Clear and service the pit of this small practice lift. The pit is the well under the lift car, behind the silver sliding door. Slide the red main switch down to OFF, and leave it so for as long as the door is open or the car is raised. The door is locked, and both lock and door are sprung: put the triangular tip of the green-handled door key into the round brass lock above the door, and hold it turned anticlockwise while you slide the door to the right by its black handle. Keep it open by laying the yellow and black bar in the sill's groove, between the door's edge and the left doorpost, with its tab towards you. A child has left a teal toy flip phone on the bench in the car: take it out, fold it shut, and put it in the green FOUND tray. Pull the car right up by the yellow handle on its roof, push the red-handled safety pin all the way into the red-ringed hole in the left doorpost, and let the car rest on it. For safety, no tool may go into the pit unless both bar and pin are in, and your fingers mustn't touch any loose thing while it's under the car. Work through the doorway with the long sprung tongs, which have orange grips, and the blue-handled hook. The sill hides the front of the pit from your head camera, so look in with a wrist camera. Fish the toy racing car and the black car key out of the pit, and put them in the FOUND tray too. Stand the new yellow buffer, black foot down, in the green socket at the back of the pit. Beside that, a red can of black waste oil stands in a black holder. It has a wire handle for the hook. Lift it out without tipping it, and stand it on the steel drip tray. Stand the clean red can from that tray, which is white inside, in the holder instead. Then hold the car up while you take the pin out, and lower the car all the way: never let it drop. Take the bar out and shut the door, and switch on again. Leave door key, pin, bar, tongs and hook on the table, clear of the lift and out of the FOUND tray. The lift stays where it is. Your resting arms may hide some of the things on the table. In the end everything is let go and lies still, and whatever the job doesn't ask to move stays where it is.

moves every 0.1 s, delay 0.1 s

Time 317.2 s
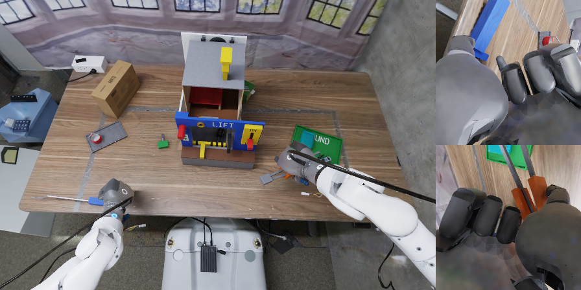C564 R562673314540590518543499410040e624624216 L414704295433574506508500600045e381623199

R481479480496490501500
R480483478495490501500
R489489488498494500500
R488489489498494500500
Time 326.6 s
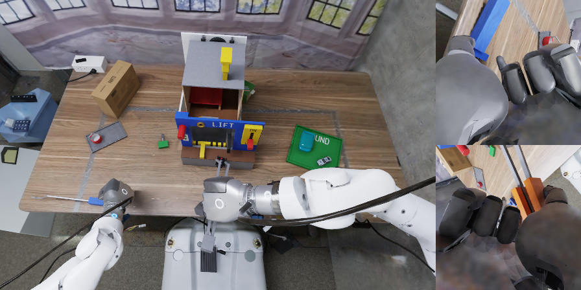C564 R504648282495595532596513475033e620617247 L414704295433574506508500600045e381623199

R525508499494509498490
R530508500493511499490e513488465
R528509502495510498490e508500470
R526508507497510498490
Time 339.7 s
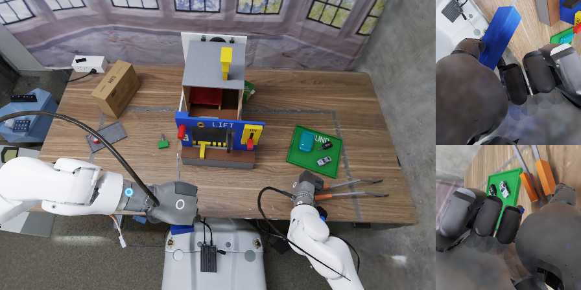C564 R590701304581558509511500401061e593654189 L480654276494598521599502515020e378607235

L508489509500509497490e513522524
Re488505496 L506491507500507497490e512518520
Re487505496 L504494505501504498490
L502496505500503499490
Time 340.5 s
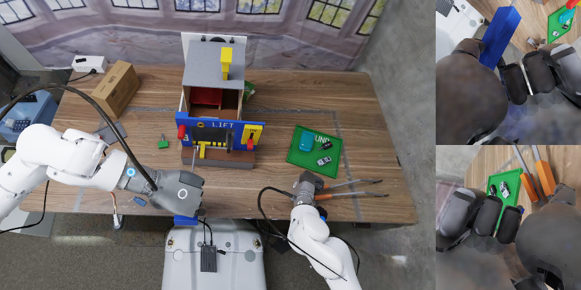C564 R590700304581558509511500401061e590655188 L484648281505598521600496498020e384615248

Re490504498 L501497504
L500499502
hold
hold
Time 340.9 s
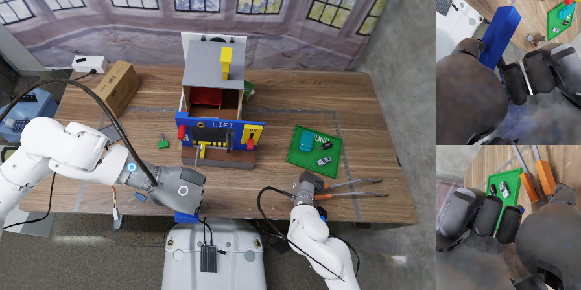C564 R590700304581558509511500401061e588656187 L485647282506598520600495495020e386616250

L502510508503500500490
L504519515506499500490
L506524518506498499490
L507525520506498498490
L507523519505498498490
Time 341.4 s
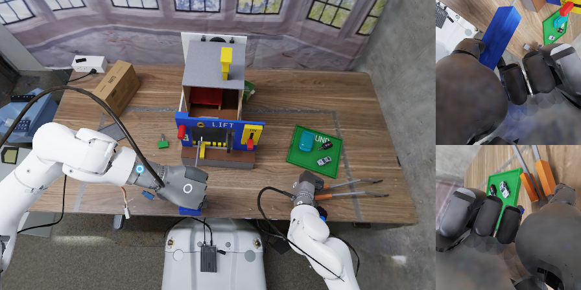C564 R590700304581558509511500401061e588656187 L486656289505596529600496497020e389623250

L507522519503499499490e511516502
L507523522502499500490e511512505
L506525523503499500490
L506526522503499500490
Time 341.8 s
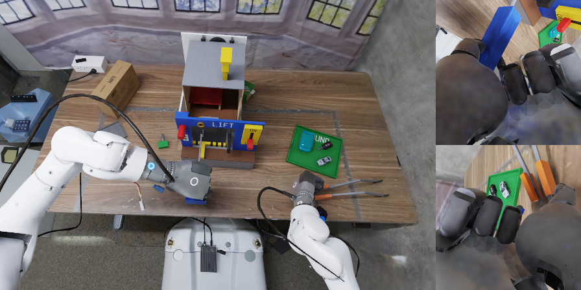C564 R590700304581558509511500401061e588656187 L488666298504593535600496498020e394630251

L505526520503499500490e511512502
L504524520503499499490e508507502
L503525520504500500490
L502525520504501500490
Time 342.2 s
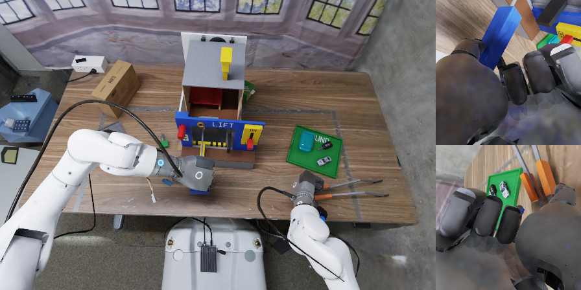C564 R590700304581558509511500401061e588656187 L490677308503591541600497499020e399636252

L503516513502500499490e504504500
L502508515501499498490e495493504
L499506518502500500490
L499505514
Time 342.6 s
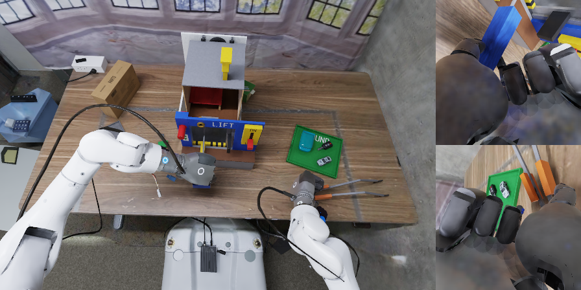C564 R590700304581558509511500401061e588656187 L490683315504589544600496499020e402638253

L502501512e495487510
L501500511e492483511
L497500512
L498501509
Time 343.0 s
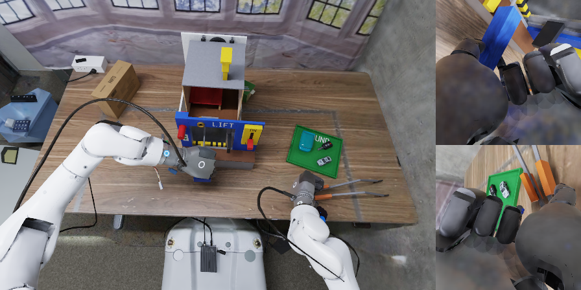C564 R590700304581558509511500401061e588656187 L491684320504589545600496499020e401634256

L500500507e493486507
L501499506e491483507
L498500507
L499501507
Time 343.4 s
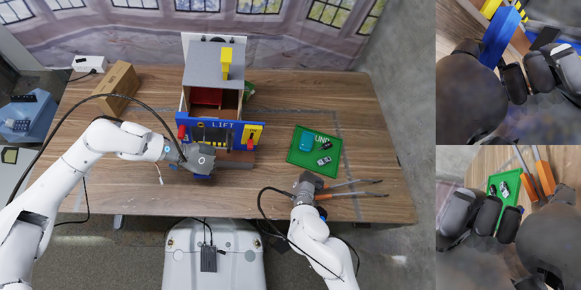C564 R590700304581558509511500401061e588656187 L491684322504589545600496499020e399630259

L499500507
L500499503e495490504
Le494490502
hold
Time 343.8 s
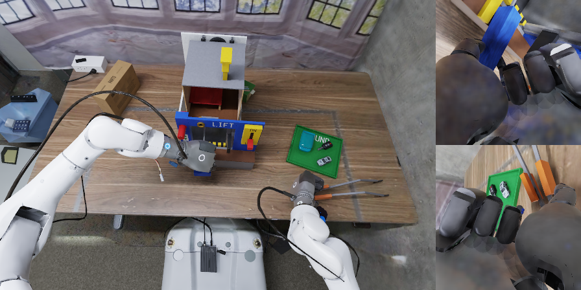C564 R590700304581558509511500401061e588656187 L490684324504589545600496499020e399628261

hold
hold
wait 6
L501497500
L501495499501500500490
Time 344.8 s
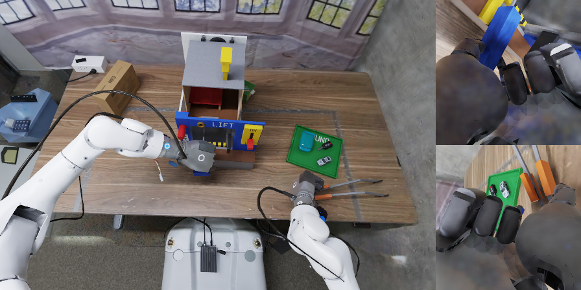C564 R590700304581558509511500401061e588656187 L490684324504589545600496499020e398626261

L500490500
L499485500501500500490e492486502
L497481496502501500490e487481500
L495480492503501501490
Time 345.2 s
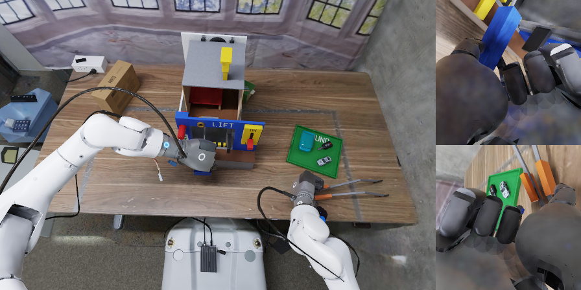C564 R590700304581558509511500401061e588656187 L491679323505589546600496499020e396624261

L495483480503501501490
L494485473504501500490
L494488467504502500490
L495489465503501501490
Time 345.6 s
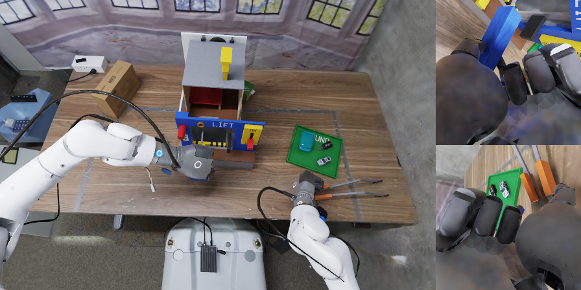C564 R590700304581558509511500401061e588656187 L489672315505587549600496497020e390618255

L497492476
L497492477502501500490
L496489472503500500490
L497491476
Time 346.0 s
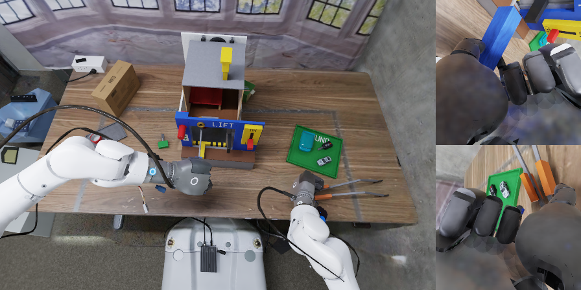C564 R590700304581558509511500401061e588656187 L488668303506585552600496496020e384613247

L497492477502501501490
L496488473503501500490
L497491477
L495487476499501501490e495488485
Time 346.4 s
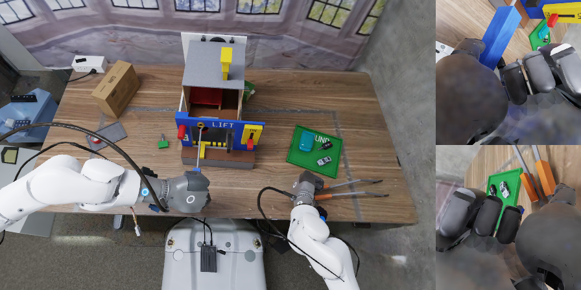C564 R590700304581558509511500401061e588656187 L487664293507584554600496495020e379605239

L494478472496501501490e495483486
L493470474492501501490
L492467479488500502490
L492469486488497501490e501497506
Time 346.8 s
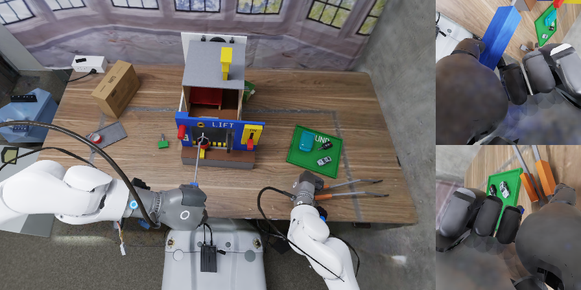C564 R590700304581558509511500401061e588656187 L485655280507590543600495493020e377599235

L491473490490495499490e499492497
L488481493493490497490
L484488495495485497490
L480494498497484497490
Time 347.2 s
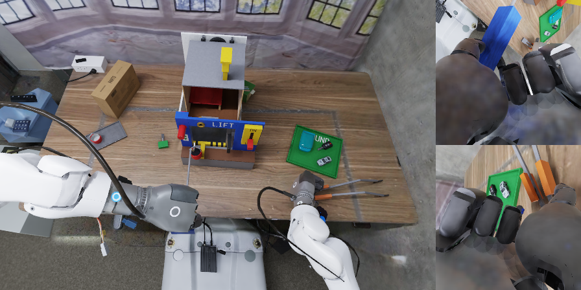C564 R590700304581558509511500401061e588656187 L482645275506595531600493503020e376598231

L475497503498482496490e506564459
L470504513500484497490e508555466
L471510519501489498490
L481507514501494500490
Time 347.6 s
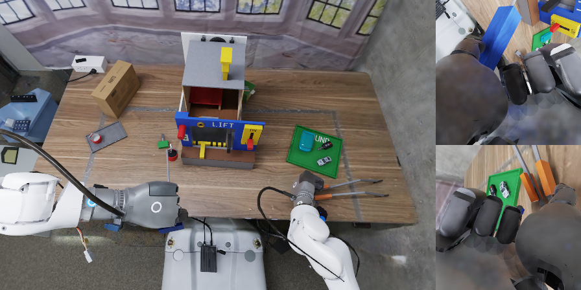C564 R590700304581558509511500401061e588656187 L472646277503595530597490522020e378615219

L482508514501495500490
L477512518501494501490
L480510516501494500490
L480510516501494500490
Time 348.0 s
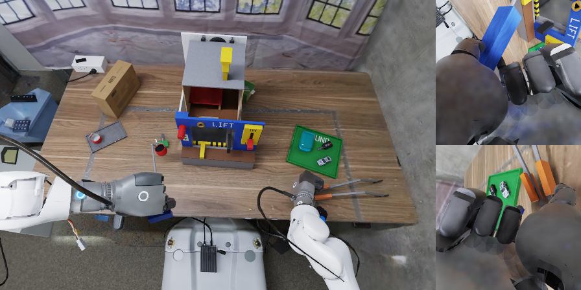C564 R590700304581558509511500401061e588656187 L464650284500595532595490530020e379620215

L476512519501494500490
L480510516501495500490
L481509517501495500490
L477511520502494501490
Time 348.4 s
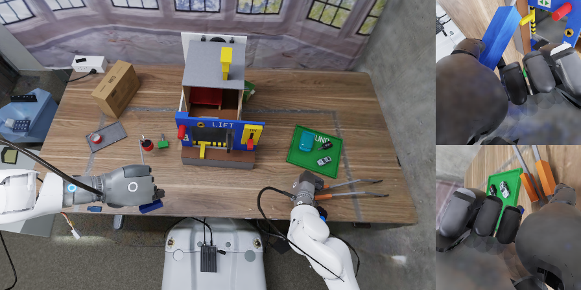C564 R590700304581558509511500401061e588656187 L456654290497594534593490536020e381625213

L480510517501494500490
L482509516500495500490e499499499
L477511520501495501490e498495502
L479510516500496501490
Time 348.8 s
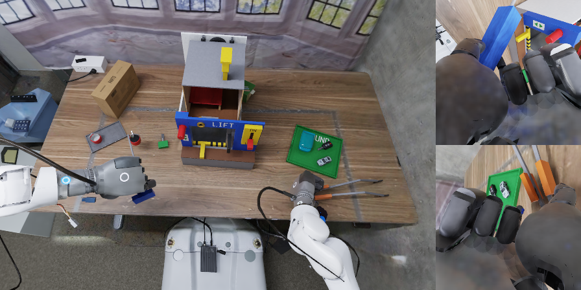C564 R590700304581558509511500401061e588656187 L448659298493593535590491543020e382627213

L480509516499497501490
L476511520499496502490
L480509517499496502490
L482508516499497501490e494488505
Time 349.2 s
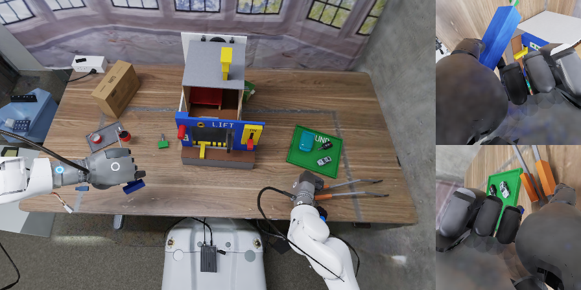C564 R590700304581558509511500401061e588656187 L439663305489593534588493548020e382626216

L480509517499498501490e493484506
L479510515499497502490
L489506507
L493505507e495487501
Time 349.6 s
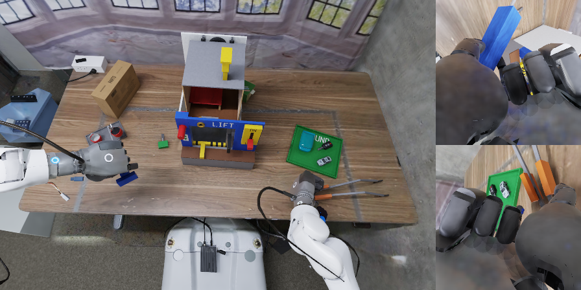C564 R590700304581558509511500401061e588656187 L432666311486593533586495551020e380622218

L491505509499499500490e494483502
L488507507
L491506506499498501490
L494504506
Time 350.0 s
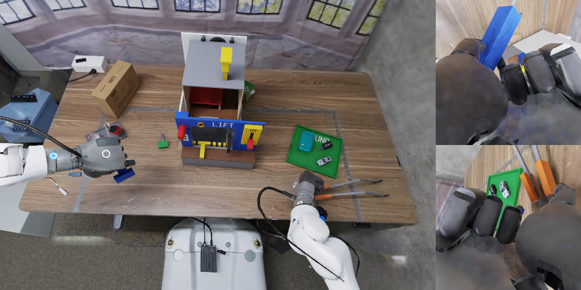C564 R590700304581558509511500401061e588656187 L429668314485594532585496552020e379618220

L495503505e496488500
L496503504e496486500
L495504503
L494506504
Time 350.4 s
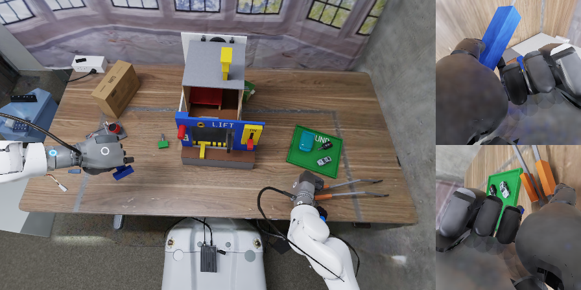C564 R590700304581558509511500401061e588656187 L428669316485593532585496552020e378615221

L496503504
L498501502
hold
hold
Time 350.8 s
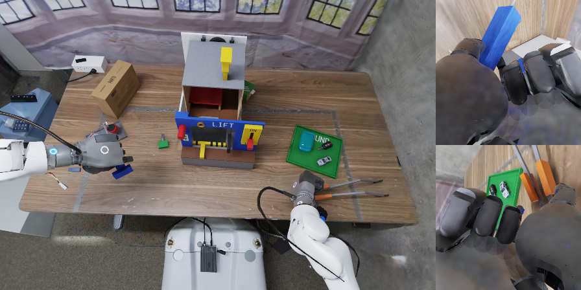C564 R590700304581558509511500401061e588656187 L427670318485594532585496553020e378615221

hold
hold
hold
hold
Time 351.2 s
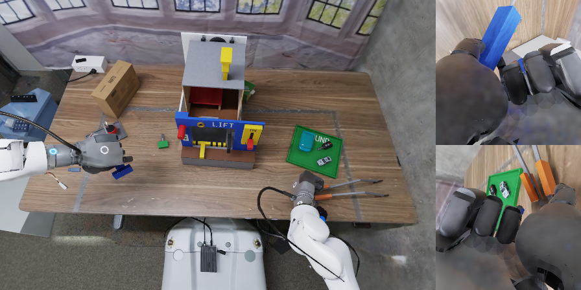C564 R590700304581558509511500401061e588656187 L426670318485594532585496553020e378615222

hold
hold
hold
hold
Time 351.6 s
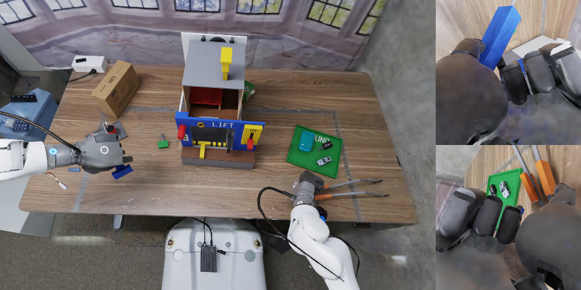C564 R590700304581558509511500401061e588656187 L426670318485594532585496553020e378615222

hold
hold
hold
hold
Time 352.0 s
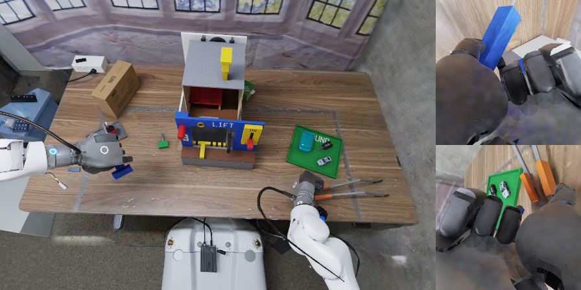C564 R590700304581558509511500401061e588656187 L426670318485594532585496553020e378615221

L500507500501500501490
L500514499
L503515498501500499490
L503514498
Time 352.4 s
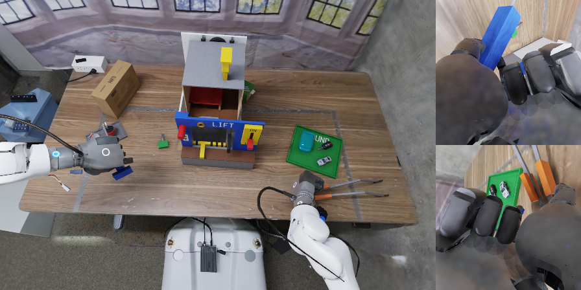C564 R590700304581558509511500401061e588656187 L426673318483593533585497553020e379617221

L503510498e498496494
L503507498e497491495
L504506492
L508504486
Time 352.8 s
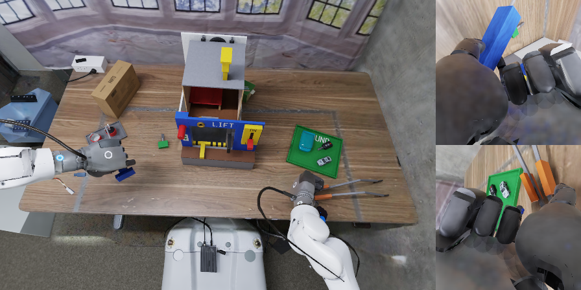C564 R590700304581558509511500401061e588656187 L426677317484593533585496553020e379617219

L511500482
L511499480
L501499478e499499478
L489500478500501500490e499496477
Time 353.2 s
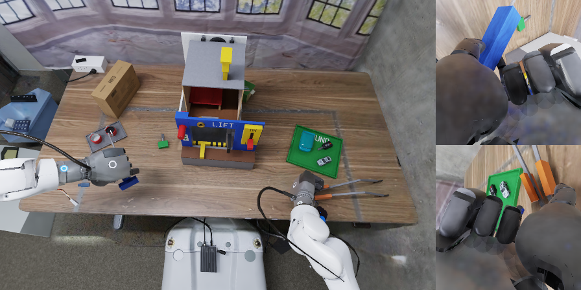C564 R590700304581558509511500401061e588656187 L430677310484593533585496552020e379619213

L479500481
L479500485500501500490
L481499490e498491488
L485498492501501499490e496485489
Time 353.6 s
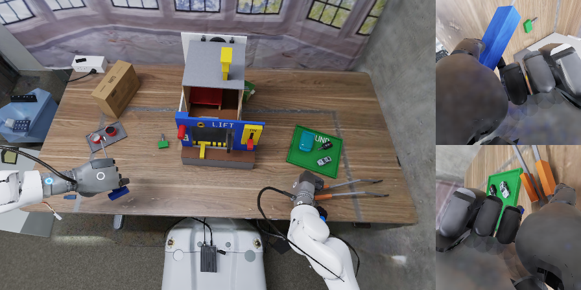C564 R590700304581558509511500401061e588656187 L423677303485593534586496550020e379619206

L490500494
L492501495
L492500495e497487495
L492500495e496484495
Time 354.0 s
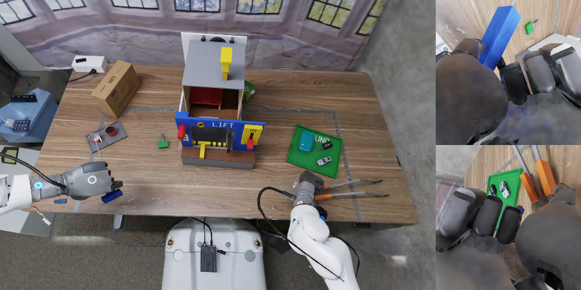C564 R590700304581558509511500401061e588656187 L419677301486593535587495549020e378615204

L492501495
L492502495499501501490
L493500496
L494500496
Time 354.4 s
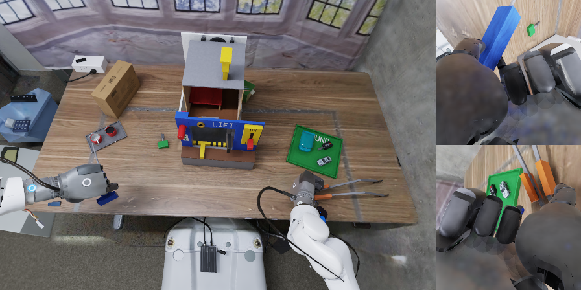C564 R590700304581558509511500401061e588656187 L416677299485593534587496549020e377611202

L496500498e498490497
L498500499e498490498
hold
hold
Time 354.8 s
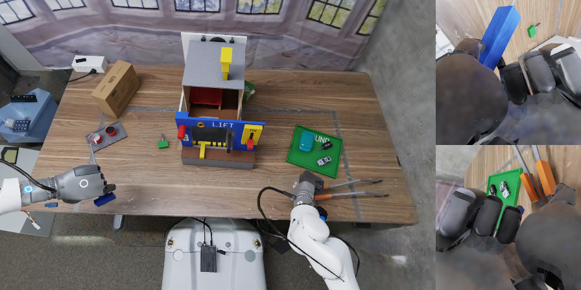C564 R590700304581558509511500401061e588656187 L414677299485593534587496549020e377609201

hold
hold
L498501504
L495502509
L492502513
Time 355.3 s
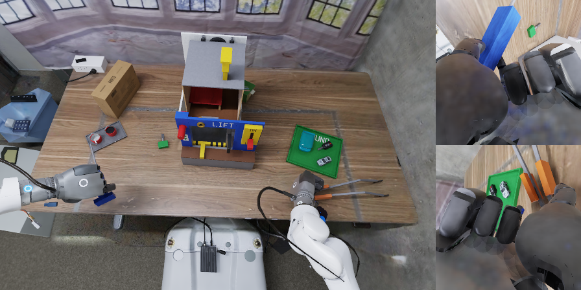C564 R590700304581558509511500401061e588656187 L414677299485593534587496549020e376609202

L491502516
L491501516
L491501514
L494498510
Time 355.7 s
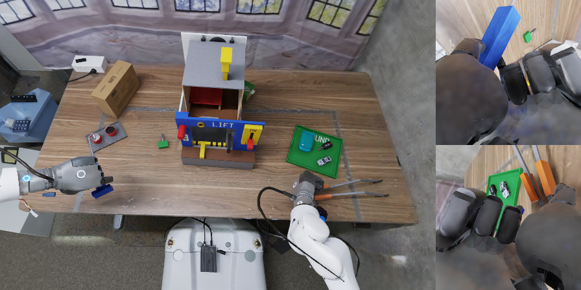C564 R590700304581558509511500401061e588656187 L411677306485593534587496549020e376606208

L496496507
L499489503
L500484499
L503478497
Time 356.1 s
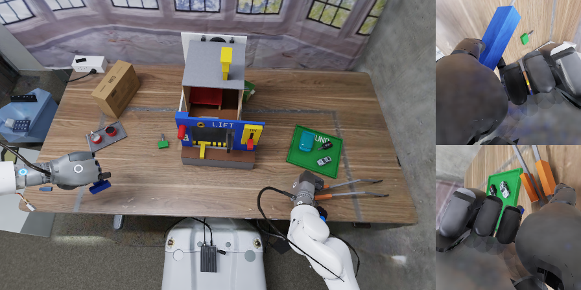C564 R590700304581558509511500401061e588656187 L410675307485593534587496549020e375603211

L508475495500500502490
L517478489497499505490
L524481485496499507490
L520487485497500507490
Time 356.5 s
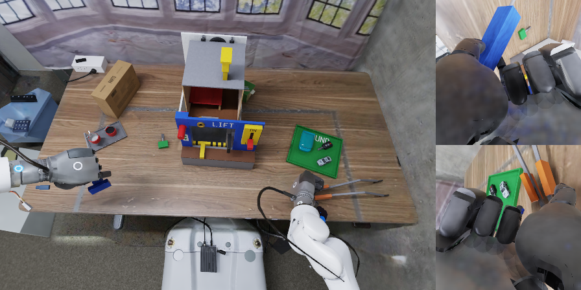C564 R590700304581558509511500401061e588656187 L415665304481593530586501550020e375602209

L521491485496500507490
L526493483495499508490
L530493481495500509490
L518496487497500506490
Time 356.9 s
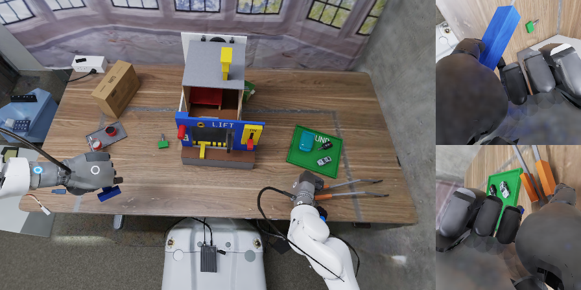C564 R590700304581558509511500401061e588656187 L425661298472593524585513552020e375597209

L519496487497501505490
L524494484497500505490
L528493483497502504490
L527492484498504502490
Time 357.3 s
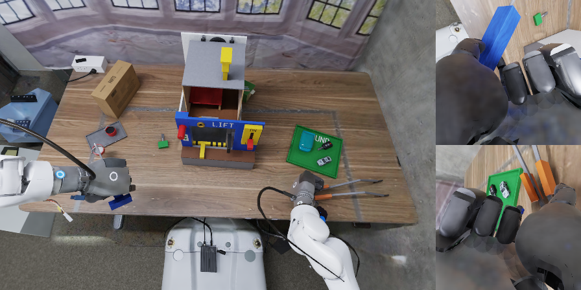C564 R590700304581558509511500401061e588656187 L434659292466592519584521551020e375595211

L529490485500505500490e500504504
L518494490501503499490e500507502
L517494492502504497490
L522491489502506495490
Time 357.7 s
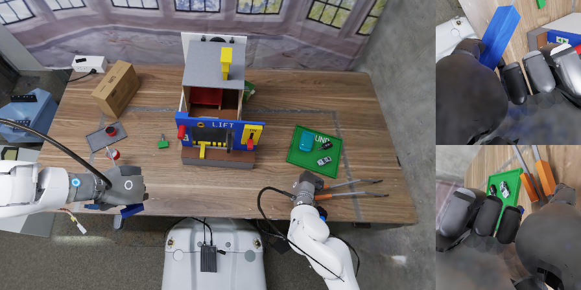C564 R590700304581558509511500401061e588656187 L444655286467592520586521546020e375595212

L528489486502508494490
L527490488502507494490
L526491488502507494490
L526491488502507494490e500509503
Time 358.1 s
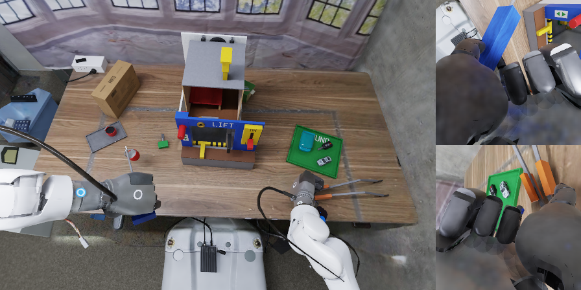C564 R590700304581558509511500401061e588656187 L455652281478594525592512538020e375595212

L526492489502507494490e500510504
L526493490502508494490
L525494490502508494490
L525494490502507495490
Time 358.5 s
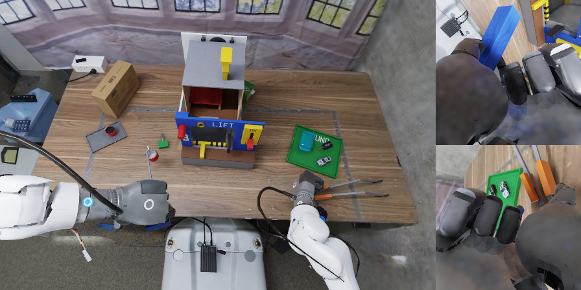C564 R590700304581558509511500401061e588656187 L465648277489595530596502528020e375597214

L522495492502508496490
L519497493502510497490
L514499495501512498490e502491519
L511500497500513499490e502492525
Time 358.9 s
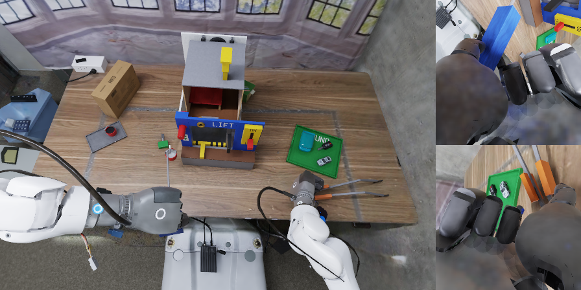C564 R590700304581558509511500401061e588656187 L474646274499594533599495515020e375595218

L508500502501512501490
L508500504501512501490
L510499504501510501490
L511499503500508500490e502515532
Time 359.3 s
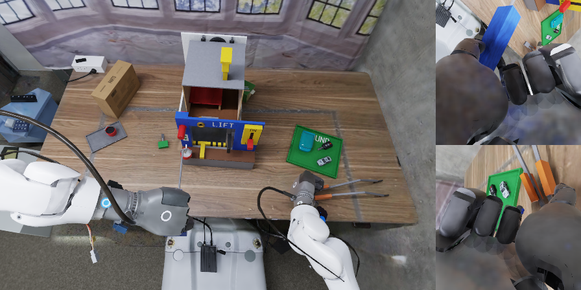C564 R590700304581558509511500401061e588656187 L478646274504594533600495501020e376594227

L511499502500506500490e505526529
L510498501500504500490
L508499500
L507500501
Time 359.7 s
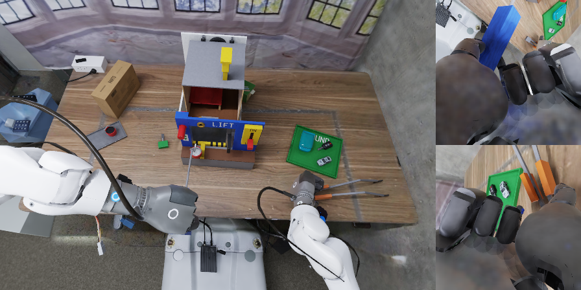C564 R590700304581558509511500401061e588656187 L481646275505594533600496495020e377601237

L508500500e507523510
L505500500e506521507
L504499500
L501500500
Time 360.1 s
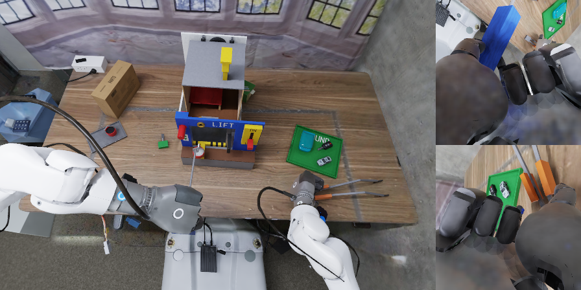C564 R590700304581558509511500401061e588656187 L483646275506594533600496494020e379606240

hold
hold
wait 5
L500507505504500499490
L501513509508500499490
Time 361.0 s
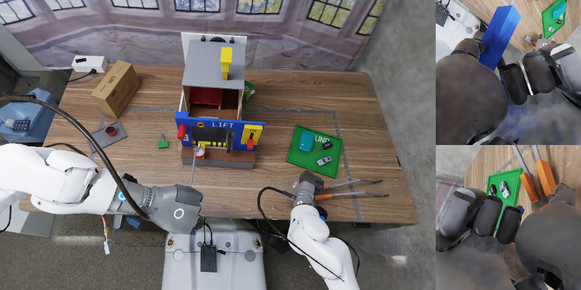C564 R590700304581558509511500401061e588656187 L483646276506594534600496494020e379608240

L503520511510501499490
L505525515513501499490e512544488
L506526517511500498490e515545489
L508525518508500498490
